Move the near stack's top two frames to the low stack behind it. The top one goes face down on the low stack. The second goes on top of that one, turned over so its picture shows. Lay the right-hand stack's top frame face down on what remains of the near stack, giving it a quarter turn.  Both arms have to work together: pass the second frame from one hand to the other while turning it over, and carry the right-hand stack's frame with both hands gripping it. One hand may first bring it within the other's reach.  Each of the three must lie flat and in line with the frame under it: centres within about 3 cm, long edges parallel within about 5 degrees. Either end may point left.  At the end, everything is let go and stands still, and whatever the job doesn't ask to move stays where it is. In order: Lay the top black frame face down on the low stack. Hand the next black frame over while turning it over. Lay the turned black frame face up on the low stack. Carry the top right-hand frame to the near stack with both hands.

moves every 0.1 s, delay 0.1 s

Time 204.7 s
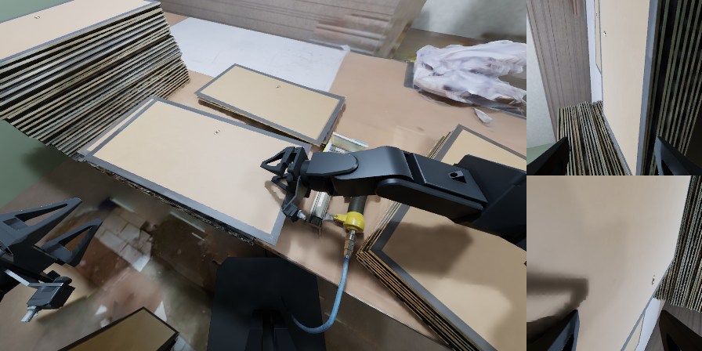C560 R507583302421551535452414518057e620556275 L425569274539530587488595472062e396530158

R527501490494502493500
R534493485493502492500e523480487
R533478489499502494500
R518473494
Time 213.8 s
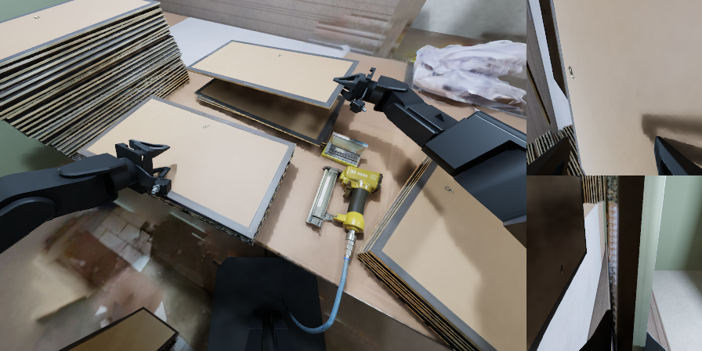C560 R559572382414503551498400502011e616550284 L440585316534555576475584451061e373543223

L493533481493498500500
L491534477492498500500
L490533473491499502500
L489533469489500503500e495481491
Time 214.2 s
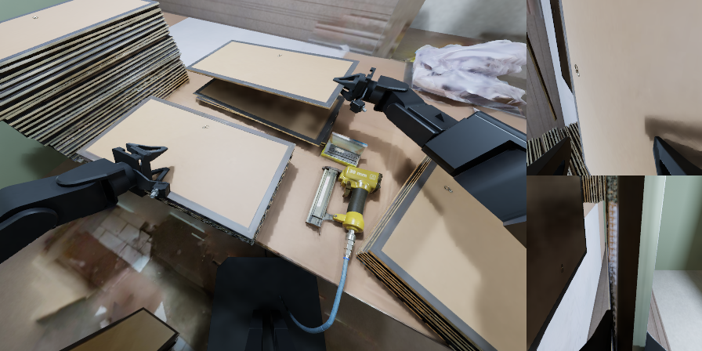C560 R560572382414503551498400502011e616550284 L439585315535550579478587455059e372542220

L489532466489501503500e493476492
L488531465488501504500
L489531467489500503500
L488534463488500503500e495476492
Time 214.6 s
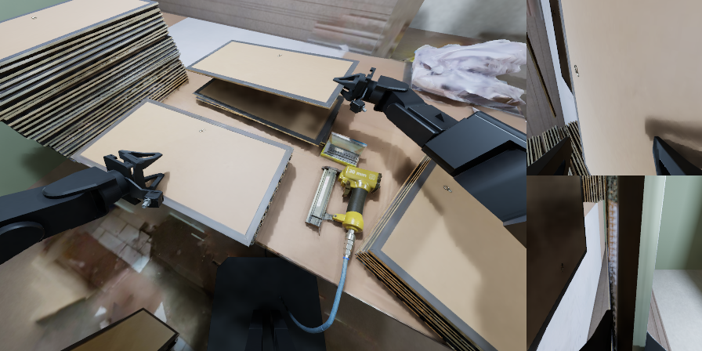C560 R559572382414503551498400502011e615550284 L437585310535549580478587456060e371535218

L486532462488501504500
L488531467489500504500
L488525469489499503500
L489520469489500503500
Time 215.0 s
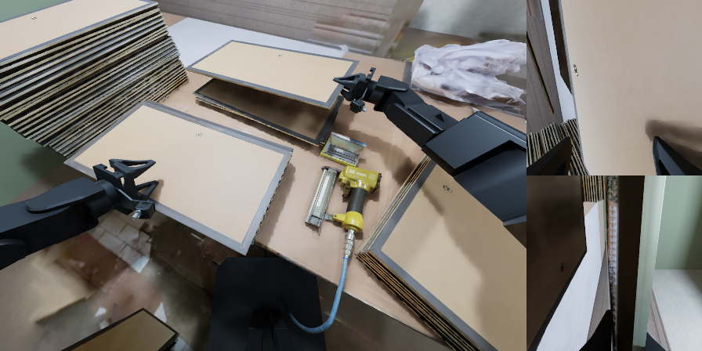C560 R559572382414503551498400502011e615550284 L435585304535550579479587455059e369526216

L490510472490501503500
L492497476492500503500
L494485479494500502500
L496472483
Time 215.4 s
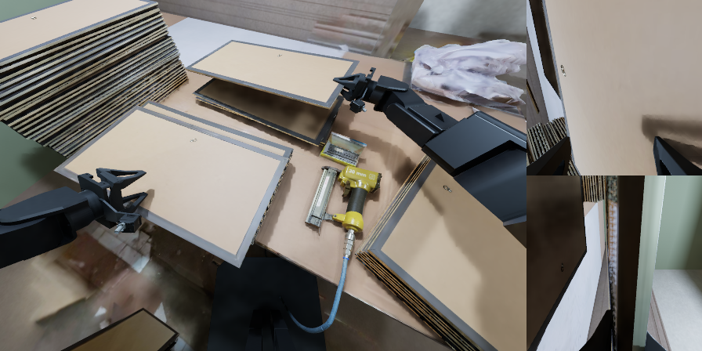C560 R559572382414503551498400502011e615550284 L431585296533558574475581448060e368516215

L496469487503498498500
L498473489504499499500
L501486492
L502495497
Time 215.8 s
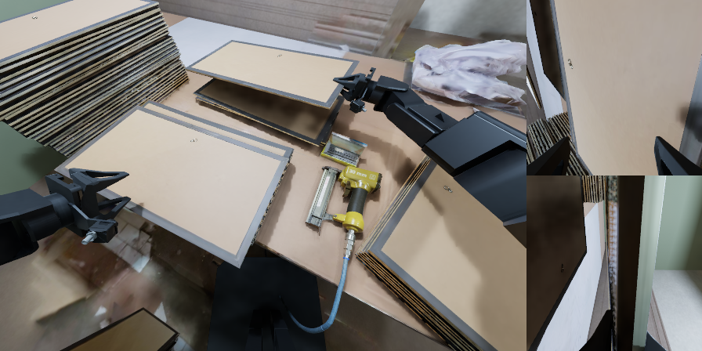C560 R559572382414503551498400502011e615550284 L428577290533560573475580446061e371517199

L503501498
L502505497
L500500500
L500500500
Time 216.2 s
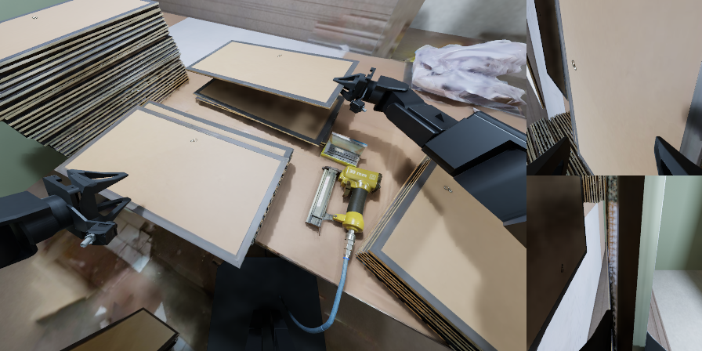C560 R559572382414503551498400502011e615550284 L429577290534559573476581446061e372518197

hold
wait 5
R501506499499500498490 L497502494501500499500
R501511499499500496490 L495504488502500499500
R503519498497500493490 L489513477502497498500
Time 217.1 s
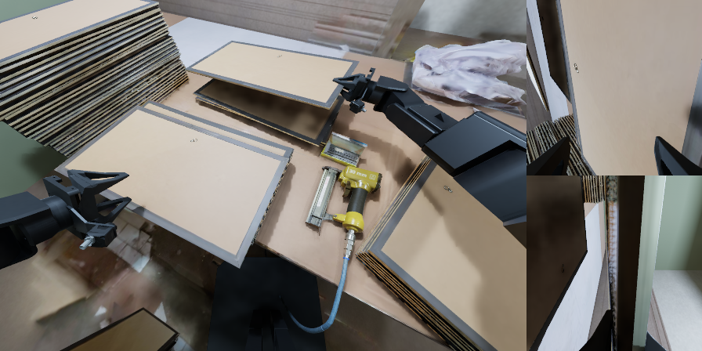C560 R559572382414503551498400502011e615550284 L430577290535558573474581448061e372518197

R505524499497500492490 L487518472502497498500
R506524500497500493490 L489528476499496497500
R508521501497501495490 L492534484499497498500e510518484
R505518501498501495504 L497533495e503521500
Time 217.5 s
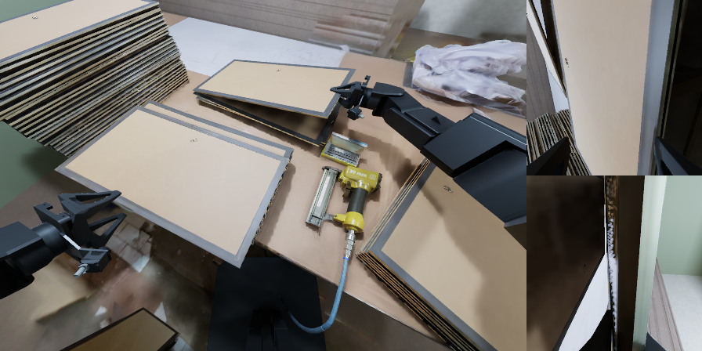C560 R560580381414512549490401506011e615550284 L426584281535554577476584451061e377522184

R503521500497501494500 L498529504499497499500
R504527499494501490514 L504520512
R504533498492500487511 L507512518
R505534497491500486517 L510502524
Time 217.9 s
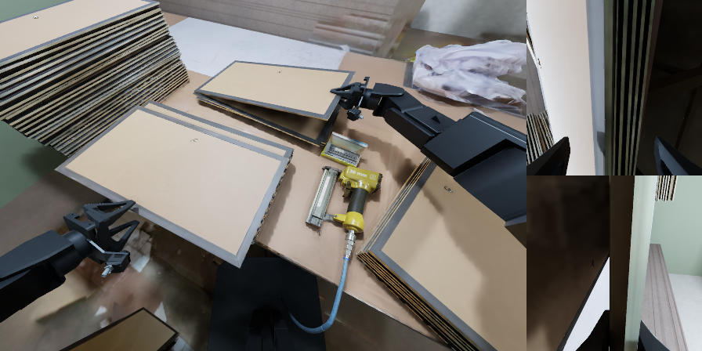C560 R560582381415518550484402508018e615549285 L426594282533555577479584450061e377530186

R507535497490501485509 L511499525
R507537496490501484514 L509495519504502498495
R505535496490500483510 L506492513507502497495
R507532494491500485513 L500491503510500496487
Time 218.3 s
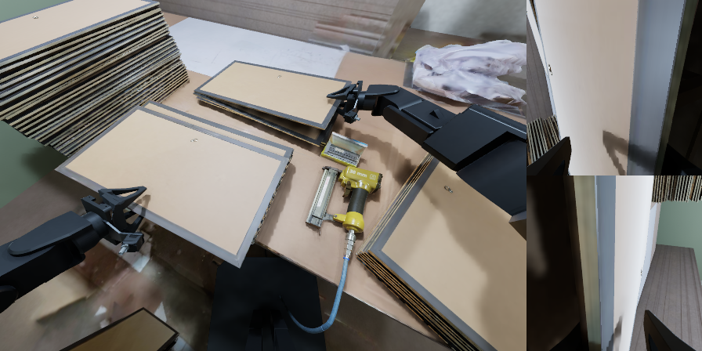C560 R561590382420538547467407518037e614546287 L430593290536551578479586454058e375535193

R509528493492500487509 L499487500514499493490
R515526488494500490500 L497487496515497491484
R521520486496500493500 L497486495516498492490
R529517483496501495500 L496488497514498493477
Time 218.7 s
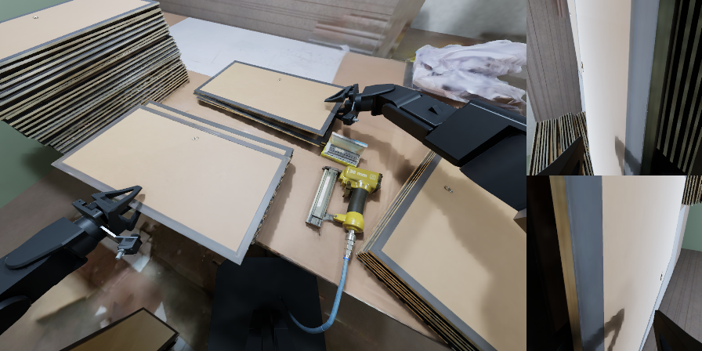C560 R562595381424549544458413524049e614544288 L430588291540534585486594469041e379539188

R535518481496502495500 L496491497512498494482
R534510481496502495500 L497494498510499496474
R528499482496501496500 L498496499508499496484
R521484480498502501500 L500494502506499497491
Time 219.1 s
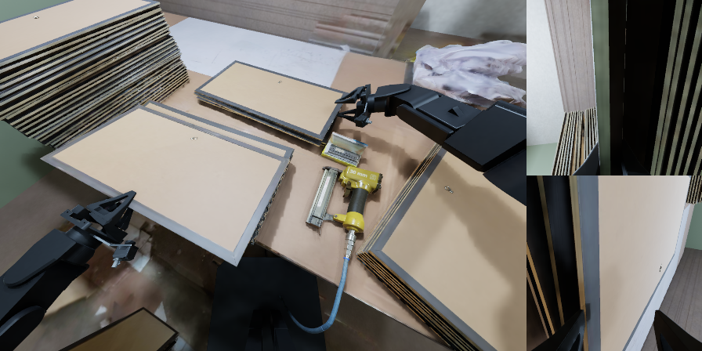C560 R570592376426551544455414524049e621541283 L429584289541514590494599487010e385545180

R518474479500504504500 L500491503504498497491
R517473470503508510500 L504481505504499497491
R515476462504511515500 L506472508505500498491
R504494450497508516500 L514465519504501498491
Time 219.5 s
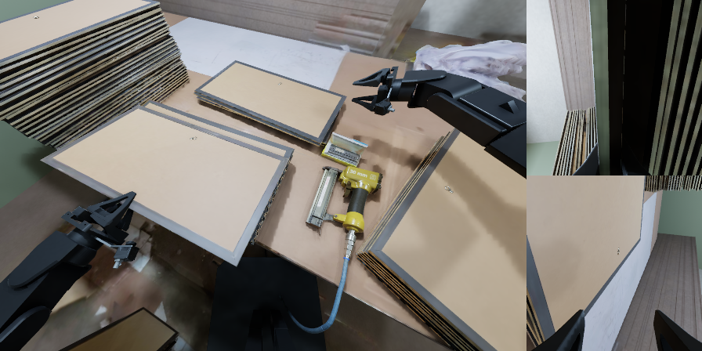C560 R575572371424534555472406519049e631537272 L429584289541513591496599488010e385547181

R493500448491505516500 L522461527504503499491
R479504448484502516500 L534459539503506500491
R474510447478499516500 L542462543502508501491
R472514447476498515500 L546460544502509501491
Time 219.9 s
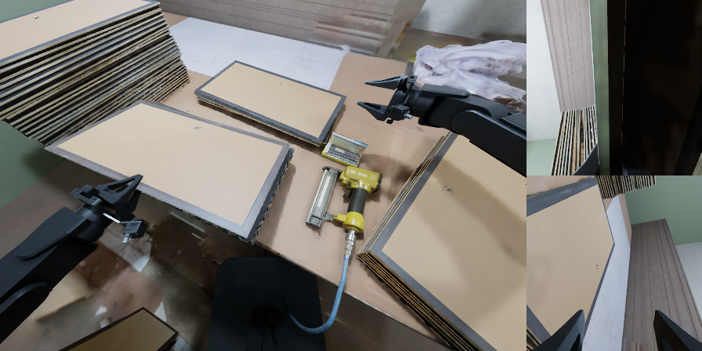C560 R570564354421517558503405532049e640538257 L434580300539519590494598482010e382549191

R472515448476498515500 L545462542502508501491
R472515448476498515500e505509477 L543462542502508501491
R472516448476498515500e504511478 L541461543503507501491
R484516466485498508500 L539457543501506502491
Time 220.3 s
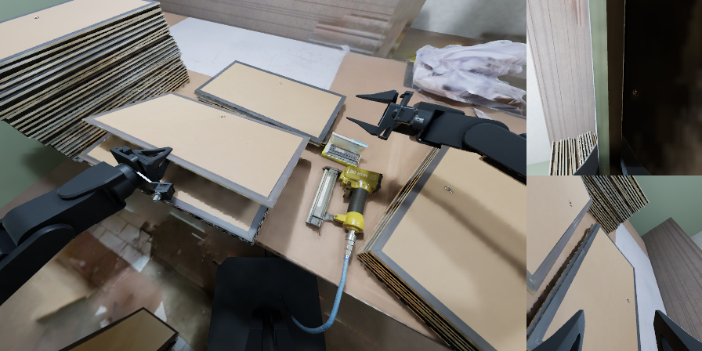C560 R557562336416510553528424559049e642539250 L448575317545529585488596474010e379556216

R497518483494498498500 L537456543498505501491
R507518496497501495500 L535451543496504503491
R508519498497501496500 L531448544493502505491
R507519497497500496500 L527445545492501506491
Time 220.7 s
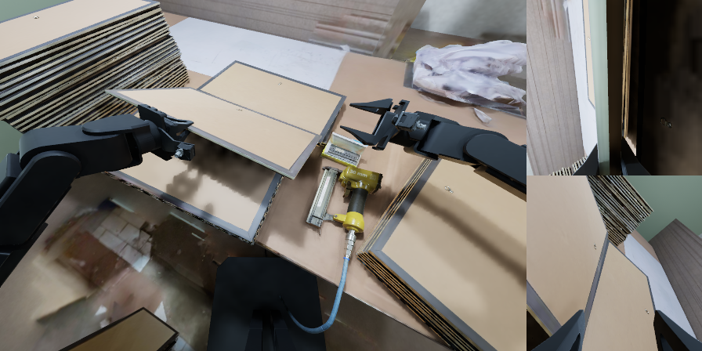C560 R552562330414508551531430564049e642541248 L460567331545547576477588459010e384559245

R507519497497500496500 L526444546492500506491
R506515498497501497500 L523453543491500506491e527460576
R505513499497501498500 L520461539489500505491e518443562
R503509500 L510473530491499506491
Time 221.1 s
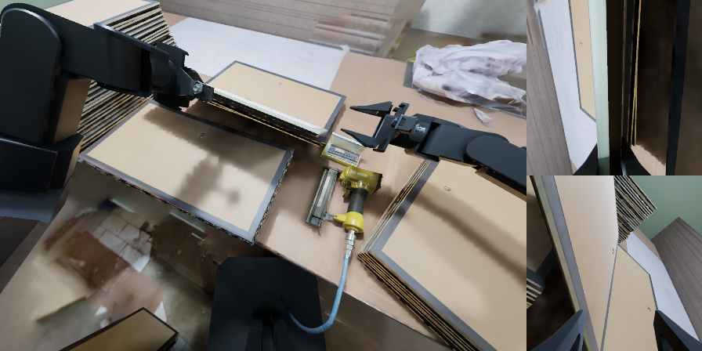C560 R553564329414511550530430565049e642541247 L470553345540566564466576444010e396551276

R502505501 L507480525494498504491
R501503500 L507486512
L508487505e501485507
L507486502503501498491e499490503
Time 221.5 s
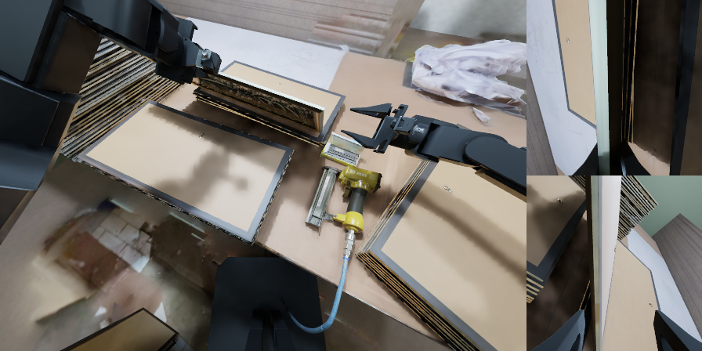C560 R554565330415512551529430565049e642541247 L471550352534574557463567435010e399539286

L502484502504500500491
L501483503504500499491
L502483502504501499491
L501486501503500499491
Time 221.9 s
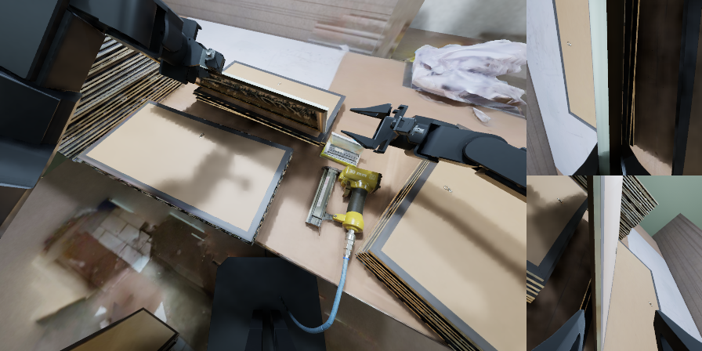C560 R554566330415512551529430566049e642541247 L472550352535574557463567436010e399537287

L501491500
L501496500
L501498499
hold
